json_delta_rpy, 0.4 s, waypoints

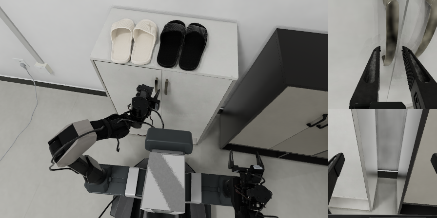R 121 -328 -218, 100 2 -1, 2 -100 0, 106. L 337 75 -119, 93 -30 -23, -30 -95 1, 27. Camera -113 10 576, 46 3 -89, 9 -100 2

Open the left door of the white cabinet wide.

{"left": {"position": {"x": 9.7, "y": -2.7, "z": -0.6}, "rotation": {"roll": 0.2, "pitch": -0.4, "yaw": 0.4}, "grip": 0.12}}
